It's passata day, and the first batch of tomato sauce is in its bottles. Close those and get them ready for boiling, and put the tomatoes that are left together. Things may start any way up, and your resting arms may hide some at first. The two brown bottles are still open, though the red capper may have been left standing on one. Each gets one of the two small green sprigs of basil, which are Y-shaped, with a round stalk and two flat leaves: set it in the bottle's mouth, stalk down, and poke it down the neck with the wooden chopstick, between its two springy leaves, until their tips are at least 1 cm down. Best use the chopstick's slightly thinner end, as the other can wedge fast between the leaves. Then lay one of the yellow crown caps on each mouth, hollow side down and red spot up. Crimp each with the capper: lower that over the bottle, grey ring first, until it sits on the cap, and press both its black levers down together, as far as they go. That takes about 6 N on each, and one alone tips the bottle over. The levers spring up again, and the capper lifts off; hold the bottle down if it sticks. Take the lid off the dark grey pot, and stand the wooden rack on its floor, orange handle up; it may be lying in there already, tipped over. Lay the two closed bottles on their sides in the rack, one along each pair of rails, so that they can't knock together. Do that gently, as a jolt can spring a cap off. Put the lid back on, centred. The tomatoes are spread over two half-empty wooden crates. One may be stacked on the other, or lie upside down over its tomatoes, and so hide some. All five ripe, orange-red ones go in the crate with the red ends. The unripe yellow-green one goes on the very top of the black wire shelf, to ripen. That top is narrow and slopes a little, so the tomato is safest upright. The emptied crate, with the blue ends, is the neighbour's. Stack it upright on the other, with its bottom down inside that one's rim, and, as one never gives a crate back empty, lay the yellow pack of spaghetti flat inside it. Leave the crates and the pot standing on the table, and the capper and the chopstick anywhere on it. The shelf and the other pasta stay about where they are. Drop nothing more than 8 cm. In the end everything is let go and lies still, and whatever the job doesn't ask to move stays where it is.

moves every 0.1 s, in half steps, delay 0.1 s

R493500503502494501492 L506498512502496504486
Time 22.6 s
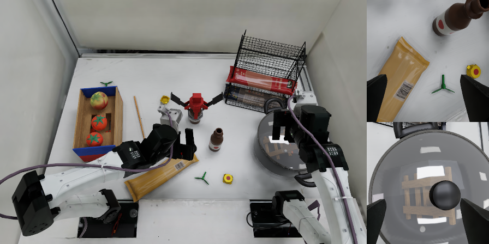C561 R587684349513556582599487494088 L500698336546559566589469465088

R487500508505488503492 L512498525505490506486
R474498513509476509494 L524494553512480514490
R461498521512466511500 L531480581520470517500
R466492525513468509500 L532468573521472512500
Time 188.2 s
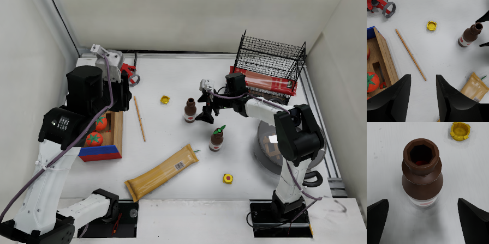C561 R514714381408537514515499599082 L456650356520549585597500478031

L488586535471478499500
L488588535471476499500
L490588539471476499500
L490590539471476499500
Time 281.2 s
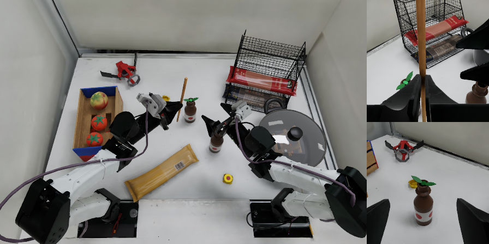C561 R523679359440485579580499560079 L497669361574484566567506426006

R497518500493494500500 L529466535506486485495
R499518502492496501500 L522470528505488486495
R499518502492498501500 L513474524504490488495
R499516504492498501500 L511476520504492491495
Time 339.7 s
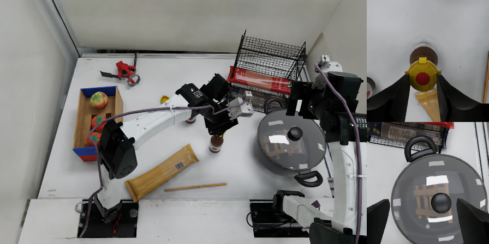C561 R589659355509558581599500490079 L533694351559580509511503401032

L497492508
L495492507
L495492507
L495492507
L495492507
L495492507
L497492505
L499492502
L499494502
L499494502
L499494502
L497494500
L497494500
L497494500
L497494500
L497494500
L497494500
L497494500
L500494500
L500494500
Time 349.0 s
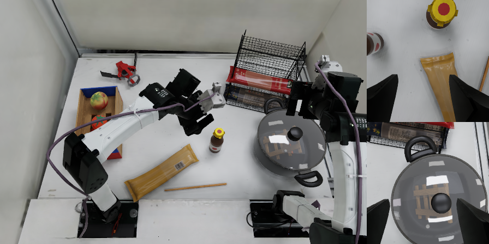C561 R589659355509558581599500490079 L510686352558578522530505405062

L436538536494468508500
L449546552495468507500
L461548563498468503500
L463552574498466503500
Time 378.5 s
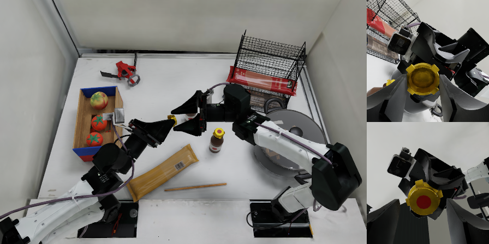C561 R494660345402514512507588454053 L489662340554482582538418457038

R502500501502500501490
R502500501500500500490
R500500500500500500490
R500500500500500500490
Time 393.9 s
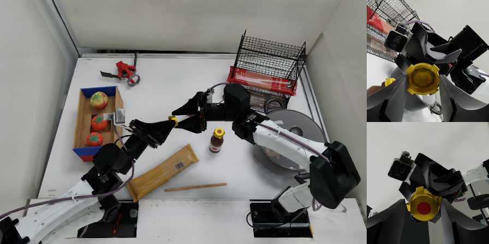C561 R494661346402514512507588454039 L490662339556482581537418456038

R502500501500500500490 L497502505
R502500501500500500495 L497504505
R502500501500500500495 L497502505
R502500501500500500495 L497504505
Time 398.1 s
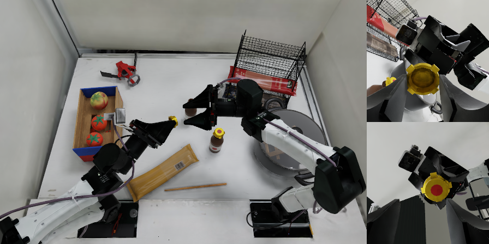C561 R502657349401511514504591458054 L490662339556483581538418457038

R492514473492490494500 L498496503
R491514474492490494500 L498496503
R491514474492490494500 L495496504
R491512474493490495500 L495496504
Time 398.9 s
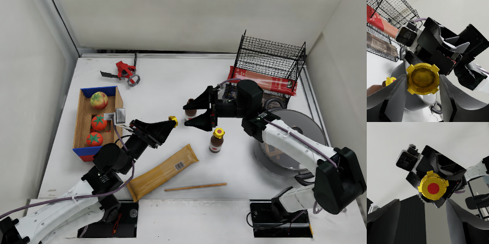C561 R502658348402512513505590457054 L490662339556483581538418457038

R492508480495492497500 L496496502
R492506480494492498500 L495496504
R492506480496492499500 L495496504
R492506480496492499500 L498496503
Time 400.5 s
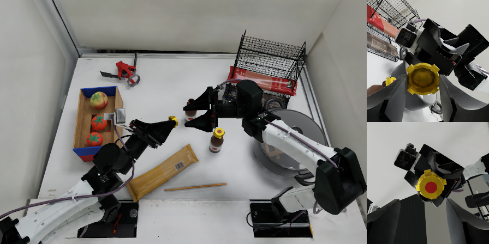C561 R502659348402513512506590456054 L490662339556483581538418457038

R494502488 L495496504
R494502488 L495496504506496502500
R494502488 L495494504509498504500
R494502488 L496494502516500509500
R494502488 L500492500524502512500
R494502488 L501492498531504515500
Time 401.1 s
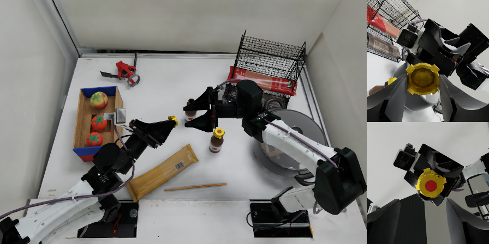C561 R502659348401513511507590456054 L489662340556482581540420455038

R494502491 L503492495535506517500
R495502494 L503494495536506518500
R497502498 L503490492538508519500
L503488492539508518500
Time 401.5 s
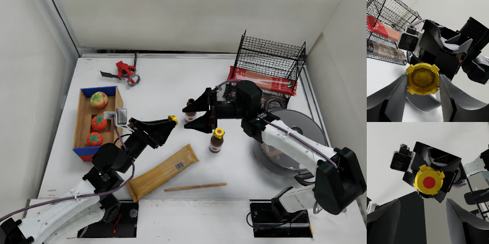C561 R502659346401513509507590456054 L490662340559477577545430444038

L504488491541508519500
L506490492539508518500
L505490489539510518500
L504490491533508516500
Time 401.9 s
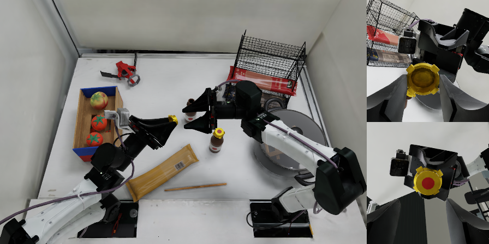C561 R502659346401513509507589455054 L490662340564471571549444433038

L501490491528506512500
L502492490520506507500
L500494493515504503500
L500498497509502501500
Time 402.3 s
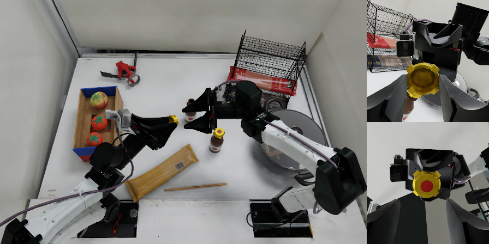C561 R502659346401513509507589455054 L490661339567467566550454426038

L498500499506500502500
hold
hold
hold
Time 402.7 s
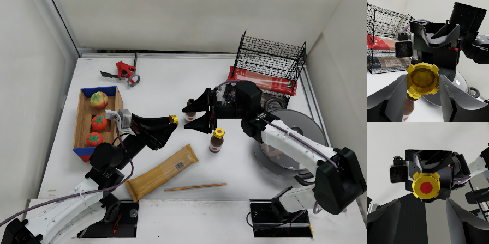C561 R502659346401513509507589455054 L490661339568467565550456425038

hold
R496502499
R490502498
R485502497499502502500
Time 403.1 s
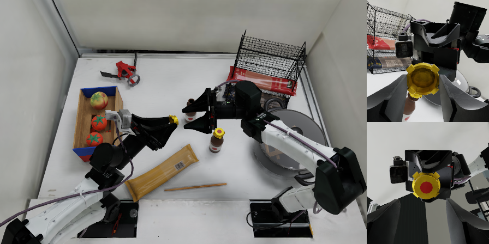C561 R501659346401513509508589455054 L490661339568466565550457425038

R483502500
R485500504
R487498508500506503500
R489496509502506504500
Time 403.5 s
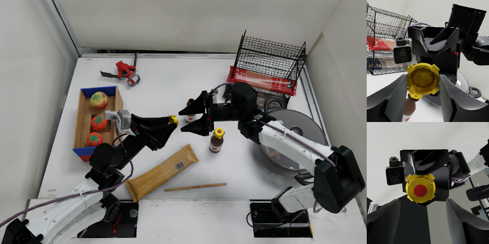C561 R499660344401514507509588452054 L490661339568466565550457425038

R491494509502506504500
R494492508504506505500
R498492506505506503500
R500492507507504505500
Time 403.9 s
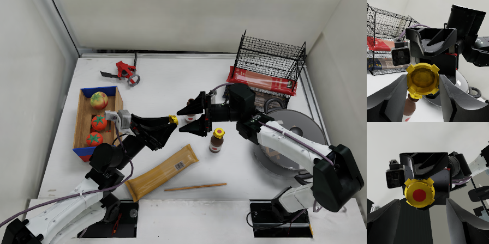C561 R498661345401514508509587451054 L490661339568466565550457425038

R501494506505504503500
R501492506505504503500
R501494506505504503500
R501494506505504503500
R501494506505504503500
R501494506505502503500
R501494506505502503500
R501494506505502503500
R501494506505504503500
R501494506505504503500
R501494506505504503500
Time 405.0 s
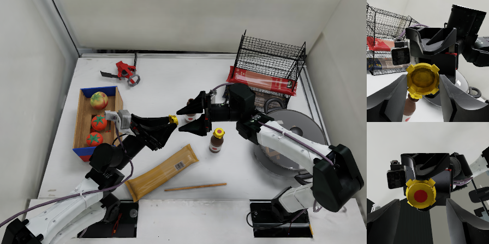C561 R497660345401514508508587451054 L490661339568466565550457425038

R502494504505502503500
R502496504
R502496504
R502498504
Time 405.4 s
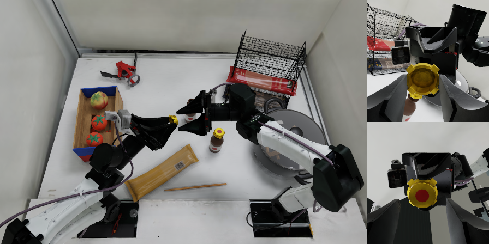C561 R497660345401513508507587452054 L490661339568466565550457425038

R502498504
R502498504
R502498504
R501498506
R502498504
R502498504
R502498504
R502498504
R502498504
R502500504
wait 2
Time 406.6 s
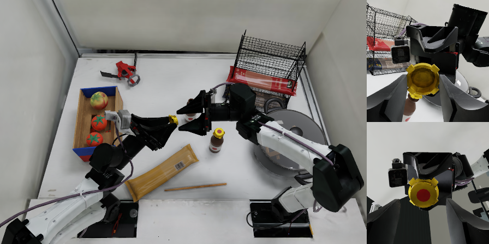C561 R497660345401512508507588453054 L490661339568466565550457425038

hold
hold
R500500503
R496500502
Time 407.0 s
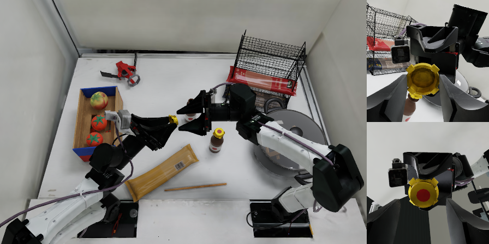C561 R497660345401512509506588453054 L490661339568466565550457425038

R493500503
R489500502
R486500502503502500500
R483498500
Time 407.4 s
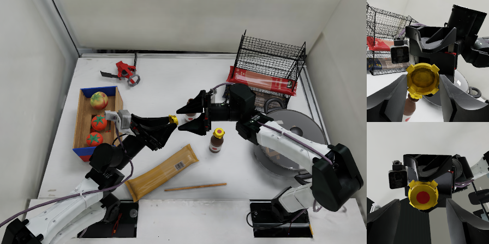C561 R497660346401512510506588453054 L490661339568466565550457425038

R484494499
R486492500
R490488500
R493488500
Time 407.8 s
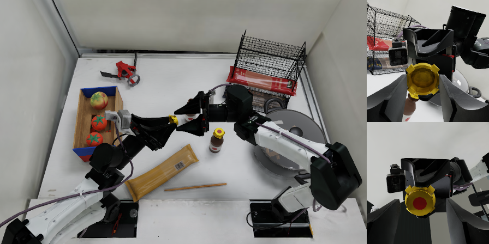C561 R496662346401513510507588452054 L490661339568466565550457425038

R494484498505498503500
R494484498505498503500
R494484498505498503500
R494486498
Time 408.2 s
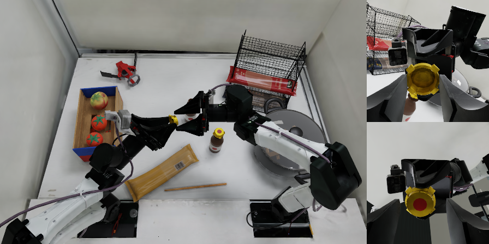C561 R496662346401513511506588453054 L490661339568466565550457425038

R494486498
R494488498
R494488498
R494488498
R494488498
R494488498
R494488498
R494488498
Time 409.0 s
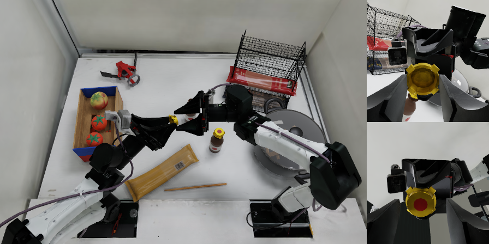C561 R495661346401513511506588453054 L490661339568466565550457425038

R497486498
R498486499
R497486500
R497486500
R497486500
R497488500
R500488500
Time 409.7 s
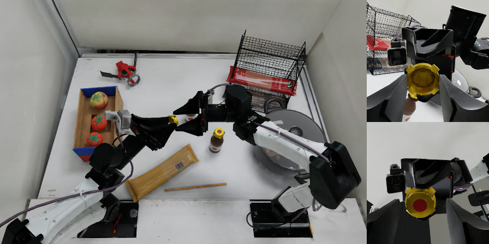C561 R495661346401512510506588453054 L490661339568466565550457425038

R500490500
R500492500
R500492500
R500492500
R500492500
R500494500
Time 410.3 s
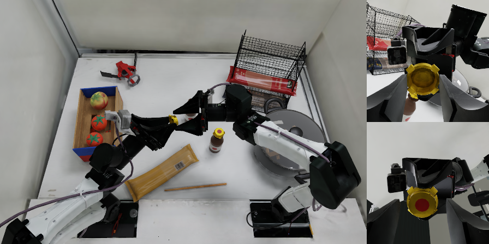C561 R495661346401512510506588454054 L490661339568466565550457425038

R500496500
R500496500
R500496500500500500495
R500496500500500500495
R500496500500500500490
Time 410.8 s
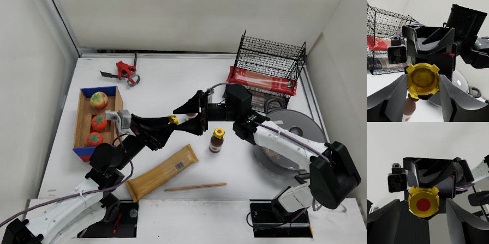C561 R495660346401512510506589454052 L490661339568466565550457425038

R500498500500500500490
R501500498500500500490
R501500498500500500490
R501500498500500500490
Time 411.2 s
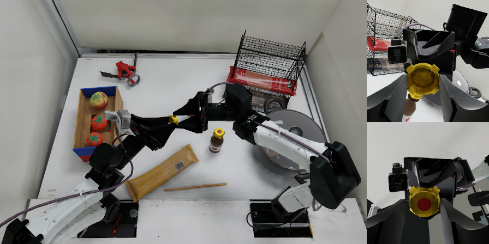C561 R495660346401511510506589454039 L490661339568465565550457425038

R500500500500500500490
R500500500500500500490 L503504500
R501500498500500500495 L503504500
R501500498500500500490 L504504498
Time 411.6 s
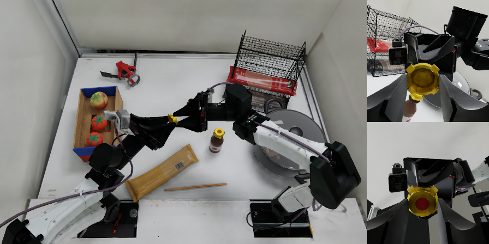C561 R495660346401512511505589454033 L490660339567465565551457425038

R501500498500498500495 L505504496
R501500498500498500495 L505504496
R501500498500498500495 L505504496
R501500498500498500505 L504504498
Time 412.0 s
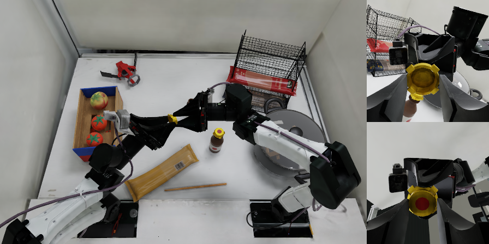C561 R495660346401512511505589454033 L489660339567465566551457425038

L504504498
L504504498
L504504498
L504504498
L504504498
L504504498
L504504498
L503504500
L504504498
L503504500
L504504498
L503504500
L504504498
L503504500
L504504498
L504504498
L504504498
L504504498
L503504500
L503504500
L503504500
L503504500
L504504498
L504504498500502500525
L504504498500502500525
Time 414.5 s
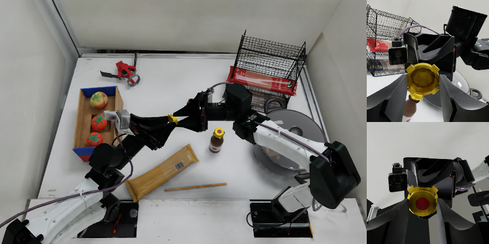C561 R495660346401512510506589454032 L490660339567465565551457425040

L503504500500502500520
R499502504
R498502506
R500502507 L502500497
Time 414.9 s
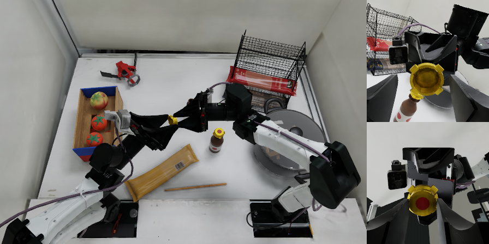C561 R495660345401511508506589454032 L490661339567466565551457425062

R499502504 L502500497
R498502506 L494500491
R498502506 L486498485
R499502504 L470500474
R498502506 L457500467
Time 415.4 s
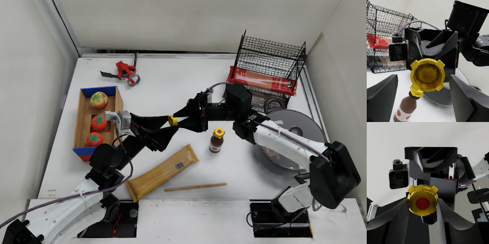C561 R495660345401511508506589454032 L489662338568466565551457425062

R499502504 L463504472
R498502506 L472514478495504504500
R498502506 L481526485493504507500
R499502504 L483528486490504508500
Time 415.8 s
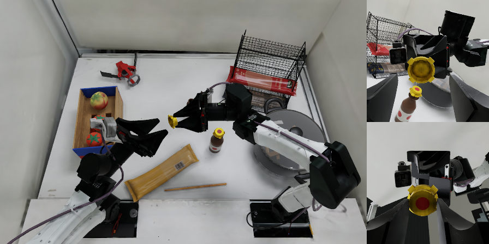C561 R495660345401511508506589454032 L482659334566461564550459424062

R499502504 L485520482494504505500
R500502507 L489516485495506504500
R498502506 L492516490495504504500
R499502504 L491514491493504503500
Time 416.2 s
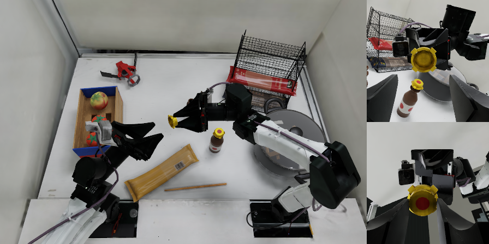C561 R495660345401511508506589454032 L479661332567463565551459424062

R498502506 L492512490496504502500
R499502504 L488508489
R498502506 L492508490
R498502506 L496508492
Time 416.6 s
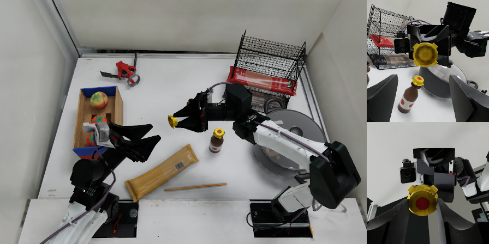C561 R495660345401511508506589454032 L477661331567464565551459424062

R500502507 L501508496
R500502507 L500508500
R500502507 L500506500
R499502504 L500504500
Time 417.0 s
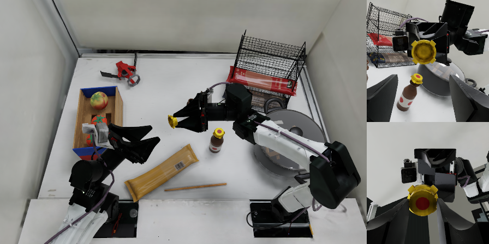C561 R495660345401511508506589454032 L477662330568465564550459424062

R499502504
R499502504
R499502504
R499502504
R499502504
R499502504
hold
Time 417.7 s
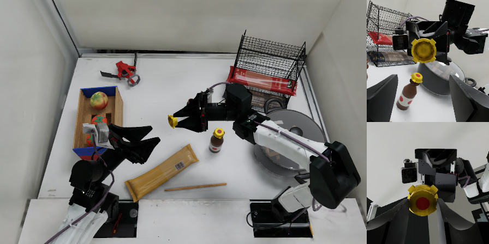C561 R495660345401511509506589454032 L477662330569465564550458424062

hold
hold
hold
R504504505503502492500 L497502505502502504518
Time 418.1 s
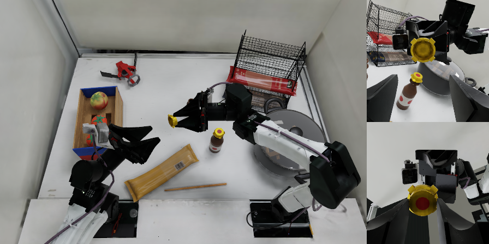C561 R495660346401511509506589454032 L477662330569465564550458424062

R505508511506502487500 L493506510504502508518
R509516519513502475500 L484514523509506519513
R513522524519502467500 L478518531513512526500
R517532529520502458500 L475522536519518535500
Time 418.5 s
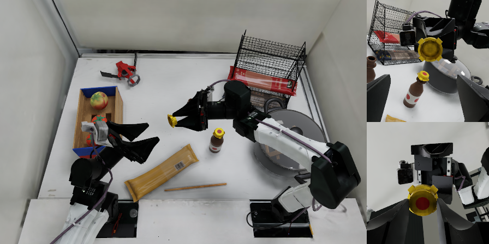C561 R494659346402517510511590458032 L474664333569468565554461425080

R522548535520504451500 L478520528526526540500
R524564536519504445500 L483514520532532545500
R526574533517504441500 L485506519541532546500
R527574528516502443500 L497500532543530543500
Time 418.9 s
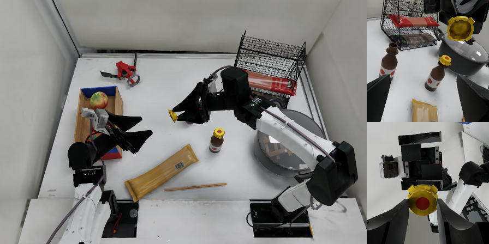C561 R495659351407533515528592471032 L468673343577481561554468422080

R529568525517502444500 L508498547547528538500
R525558517511502456500 L514492539541520529500
R522552513510502461500 L517498549536514522500
R521548515509502462500 L523502555532510517500
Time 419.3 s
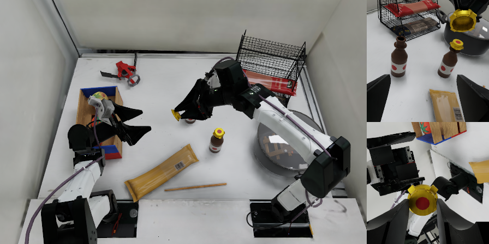C561 R497665355417551521547586479032 L468677350585488551548482414080

R519540518511500464500 L526502572531508515500
R516538519512500462500 L525512583528504512500
R516540516513500460500 L524516588524502512500
R515540513512500462500 L519502581529500511500
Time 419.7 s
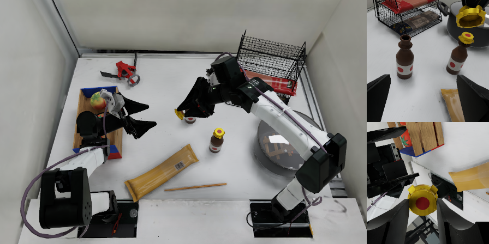C561 R498668358426562526560578484032 L472683359589491544543489410080

R517542517514500459500 L516496575528498509500
R521544522518502454500 L513498565524498507500
R523544526520502451500 L508490547521496505500
R525546527519502448500 L504486532518496503500
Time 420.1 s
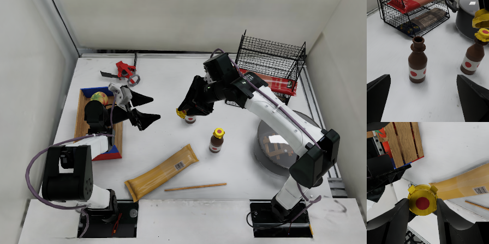C561 R499672361438572533573567491032 L474686369591492542541495409080

R529546528521504446500 L502480521516496501500
R531548532522504444500 L502478518516496501500
R533548530523504443500 L500480517513498502500
R534544531523504443500 L500480517512498501500
